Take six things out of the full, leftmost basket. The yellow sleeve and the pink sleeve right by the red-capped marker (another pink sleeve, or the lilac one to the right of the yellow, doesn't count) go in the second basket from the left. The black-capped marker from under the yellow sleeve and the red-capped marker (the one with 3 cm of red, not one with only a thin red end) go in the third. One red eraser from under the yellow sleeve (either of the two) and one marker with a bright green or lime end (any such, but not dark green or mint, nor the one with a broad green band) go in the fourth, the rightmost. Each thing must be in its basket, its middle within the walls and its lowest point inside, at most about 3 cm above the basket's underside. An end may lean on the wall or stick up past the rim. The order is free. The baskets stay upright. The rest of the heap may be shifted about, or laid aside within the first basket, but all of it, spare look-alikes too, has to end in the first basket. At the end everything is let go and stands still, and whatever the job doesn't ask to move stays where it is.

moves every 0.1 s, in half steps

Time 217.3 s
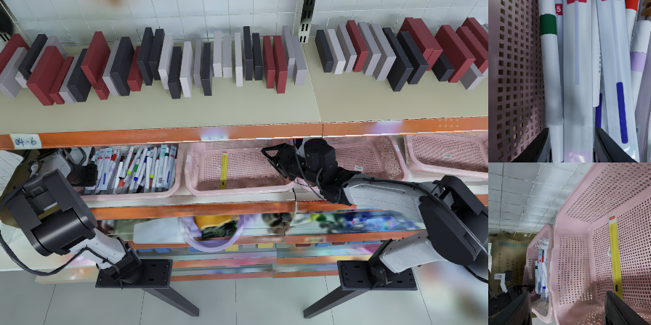C556 R514674373428535560542591498047 L371700366485591538599513507029

L501518493496498499500
L501510496
L500476494506502500500
L497446489513506501500
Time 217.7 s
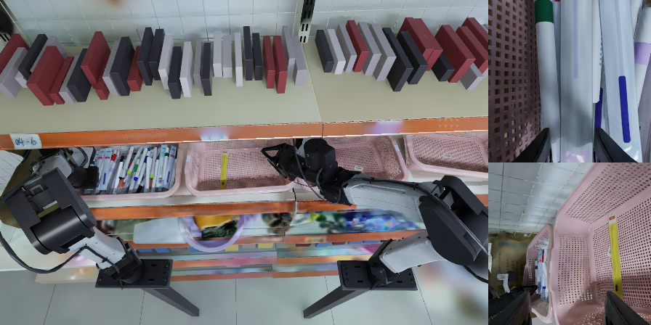C556 R514674373428535560542591498047 L371702365485592536599513508029

L518430493513510510500
L538420498512516520500
L565448511499520530482
L578484512486518534482
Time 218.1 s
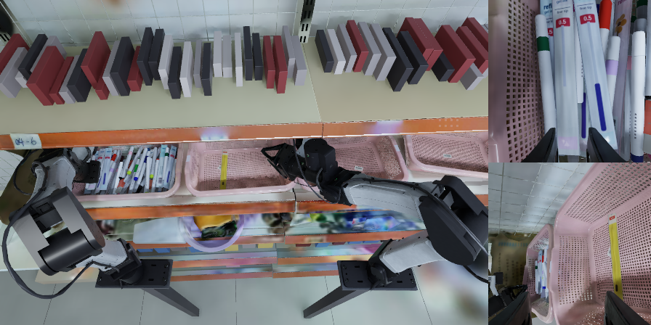C556 R514674373428535560542591498047 L375692367480587544598521503021

L554508502483508526489
L534512497483498526500
L518504498486494528500
L524504504489496528500
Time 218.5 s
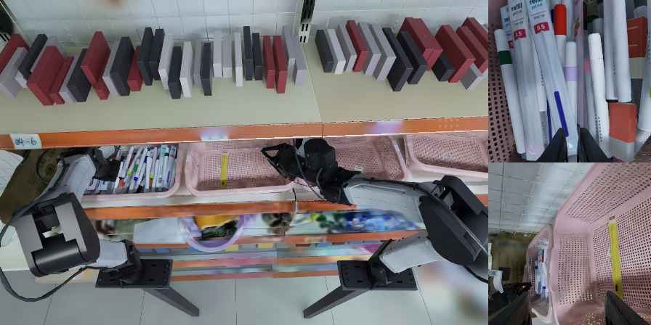C556 R514674373428535560542591498047 L387694370471587539593535491010

L520506503489496523500
L500514500492492517500
L489516500493492513500
L486514503494494509500
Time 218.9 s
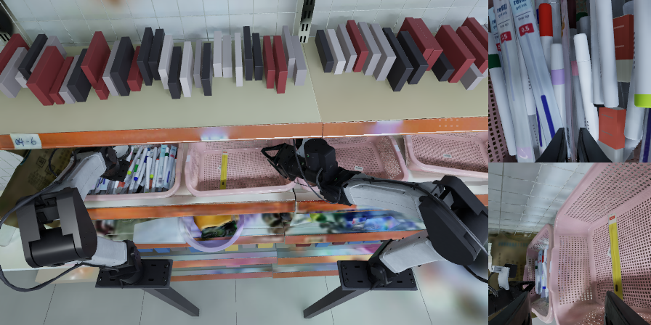C556 R514674373428535560542591498047 L389696370464587534591541490010

L489512506496496507500
L492510509497496506500
L493510510497498506500
L493510510497498506500
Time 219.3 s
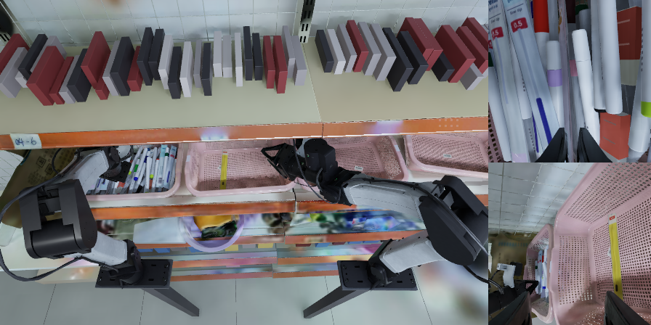C556 R514674373428535560542591498047 L389699371462587531590542490010

L493502510
L494496509
L496490507
L496490507
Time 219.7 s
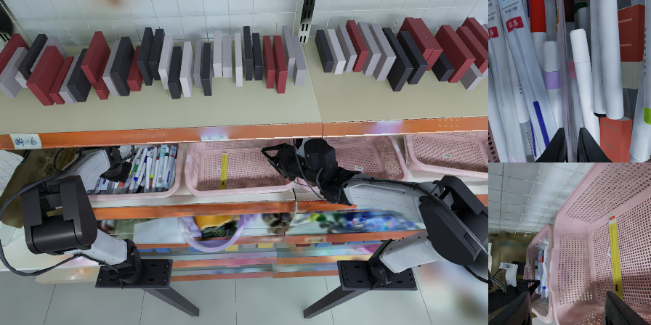C556 R514674373428535560542591498047 L388701371461587529590543489010

L496490507
L496490507
L497490506
L497492506
L497492506
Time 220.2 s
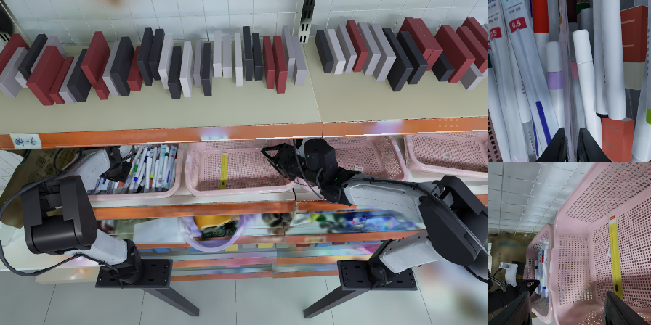C556 R514674373428535560542591498047 L388700371460587529589544490010

L499494504
L500496503
hold
hold
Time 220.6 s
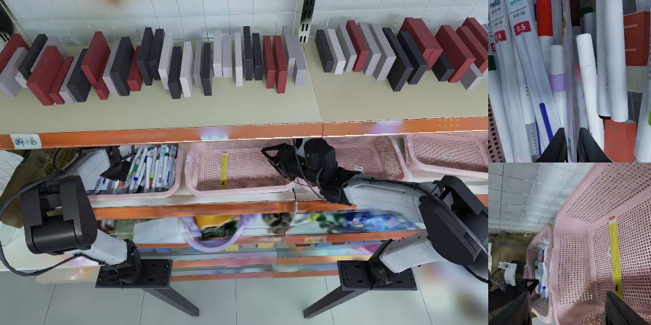C556 R514674373428535560542591498047 L388700372460587530589544490010

L494492492506494491518
L491484483511490483518
L487474470517484472510
L484466459522478463500
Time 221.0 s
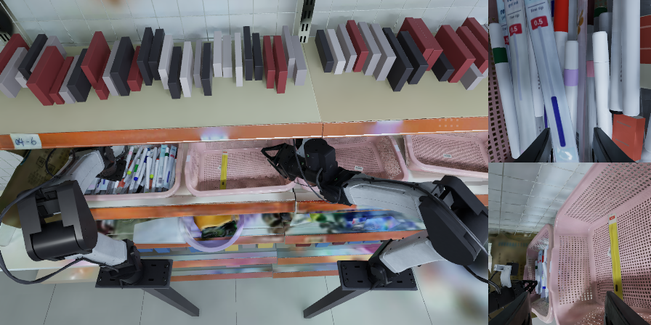C556 R514674373428535560542591498047 L386698371463587532591541496027

L488470455522478457500
L495478453521480453500
L507500470511488460500
L515516484502496469500
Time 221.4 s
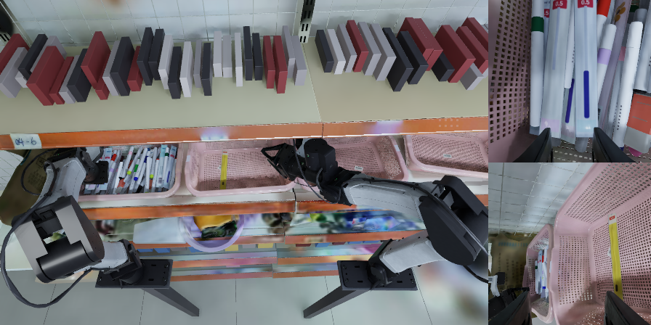C556 R514674373428535560542591498047 L380692364472589537596524515027

L518524498500500477500
L513524501497500483500
L509522503497500486500
L503520503498498487500
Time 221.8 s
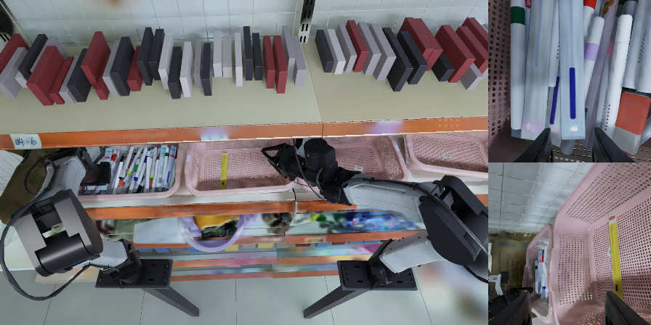C556 R514674373428535560542591498047 L381695364478591536597518515027

L500516503500498489500
L500510503500500492500
L501502504503500494500
L503498506503500494500
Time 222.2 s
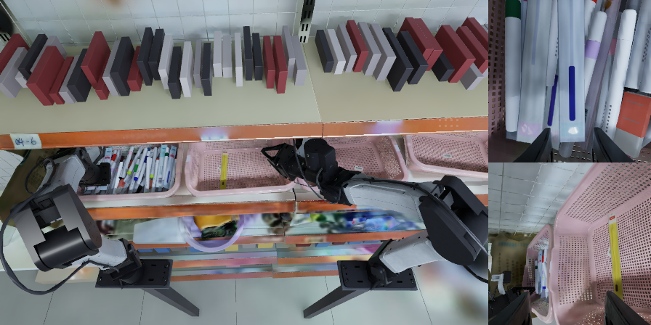C556 R514674373428535560542591498047 L381697364480592534598516515027

L503500503503500494500
L503500503503502494500
L504502501
L503502500
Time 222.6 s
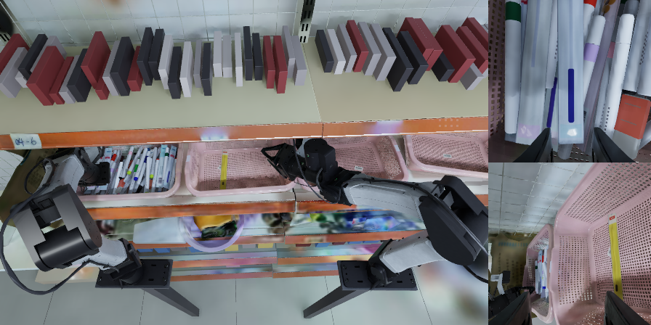C556 R514674373428535560542591498047 L381697365481592535598514516027

hold
hold
hold
hold
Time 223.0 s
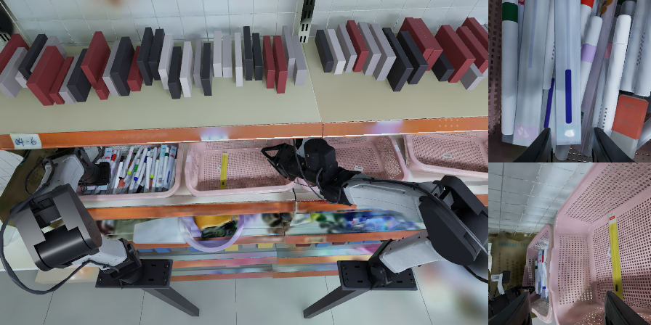C556 R514674373428535560542591498047 L382697365482592535598513516027

L494516506499500504500
L489532514499500510500
L485544519499500510500
L485552516499500507500
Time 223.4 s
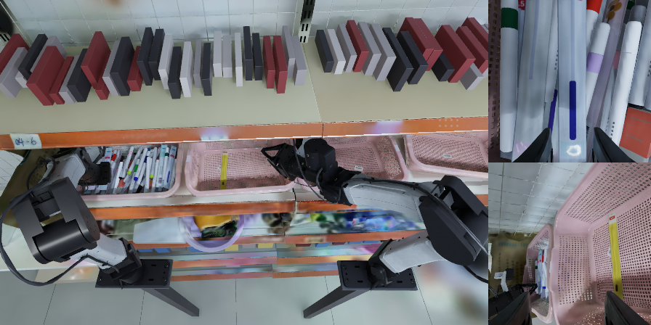C556 R514674373428535560542591498047 L380701367481592535598514516027

L489546511
L493536510
L496522504
L499516499
